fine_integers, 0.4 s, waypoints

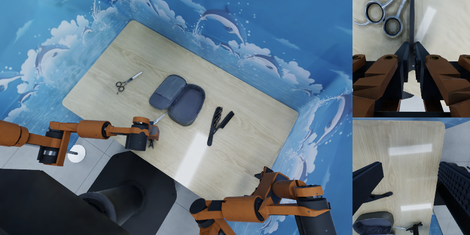R 366 -402 208, -4 0 -100, -100 0 4, 72. L 334 22 25, -1 1 -100, 46 -89 -1, 7. Camera 260 -154 996, 22 13 -97, 54 -84 0
36574,-40161,20776,21962,-22070,-356,7207,33391,2208,2528,-30471,-7374,71,654

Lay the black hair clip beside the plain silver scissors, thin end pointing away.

36570,-40149,20753,21967,-22056,-372,7207,33222,441,4174,-31122,-3713,19,0
